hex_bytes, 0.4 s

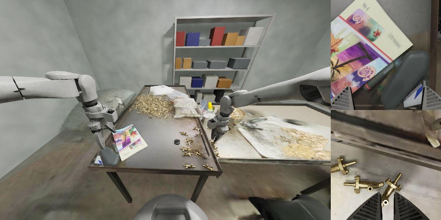R 370 599 495, 0 100 0, -23 0 97, 20. L -342 451 383, 0 100 0, -5 0 -100, 110. Base. Camera 573, -1 54 84, 100 1 0

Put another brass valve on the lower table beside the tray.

8ED8964C87FF80080DCC18008008008008008001648008007FD
